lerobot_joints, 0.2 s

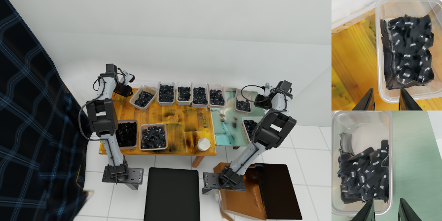R joints -32 117 95 -44 -15 -16, 436 -486 113, 48 2 -88, -19 -97 -12, 25. L joints 11 114 94 -51 22 33, 458 289 124, 37 -31 -88, -46 -88 11, 25. Camera -163 42 969, 52 2 -86, 6 -100 1
{"right_j1.pos": -32.2, "right_j2.pos": 116.6, "right_j3.pos": 95.2, "right_j4.pos": -44.0, "right_j5.pos": -15.5, "right_j6.pos": -16.2, "right_grip.pos": 26, "left_j1.pos": 11.1, "left_j2.pos": 114.3, "left_j3.pos": 94.4, "left_j4.pos": -51.1, "left_j5.pos": 21.9, "left_j6.pos": 33.4, "left_grip.pos": 26}

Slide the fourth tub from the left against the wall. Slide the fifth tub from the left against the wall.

{"right_j1.pos": -31.4, "right_j2.pos": 119.7, "right_j3.pos": 96.6, "right_j4.pos": -42.4, "right_j5.pos": -15.1, "right_j6.pos": -15.3, "right_grip.pos": 27, "left_j1.pos": 10.1, "left_j2.pos": 116.8, "left_j3.pos": 94.3, "left_j4.pos": -47.9, "left_j5.pos": 21.3, "left_j6.pos": 31.7, "left_grip.pos": 26}
